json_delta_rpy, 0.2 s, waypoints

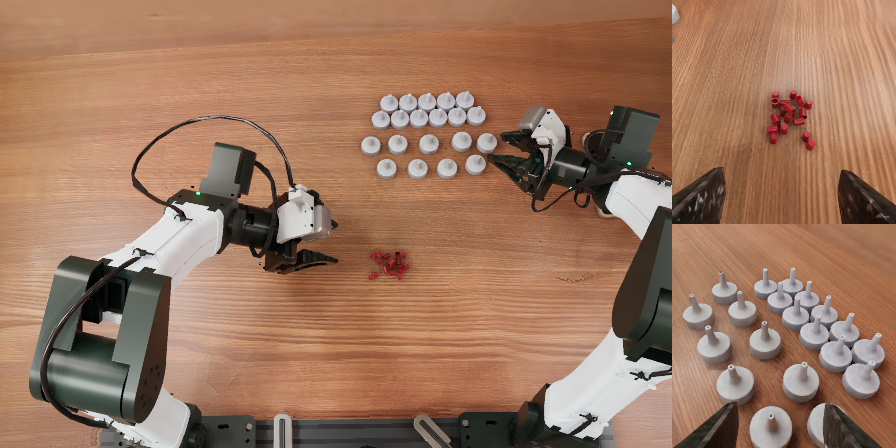R 428 -234 86, 52 73 -44, 82 -57 2, 42. L 278 38 93, -4 -84 -53, -100 1 6, 56. Camera 27 9 911, 32 2 -95, -1 -100 -3

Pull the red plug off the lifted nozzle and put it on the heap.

{"right": {"position": {"x": -10.5, "y": -28.6, "z": 27.8}, "rotation": {"roll": 0.4, "pitch": -2.0, "yaw": -1.5}, "grip": 0.62}, "left": {"position": {"x": 5.0, "y": 0.3, "z": 6.4}, "rotation": {"roll": -2.0, "pitch": -2.0, "yaw": -0.6}}}
